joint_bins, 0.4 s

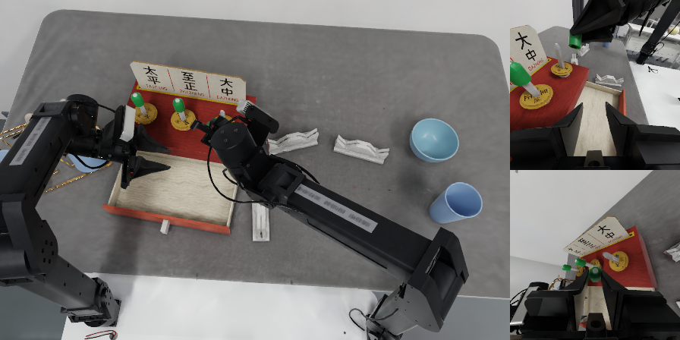R joints 55 99 79 -9 22 65, 364 73 221, 76 43 -49, -6 -71 -70, 22. L joints 8 98 72 -67 59 86, 310 188 158, 6 -86 -51, -97 -16 16, 38. Camera -1 -8 876, 38 0 -92, 5 -100 2

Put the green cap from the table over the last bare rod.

132 156 188 69 158 96 13 128 128 128 127 129 130 110
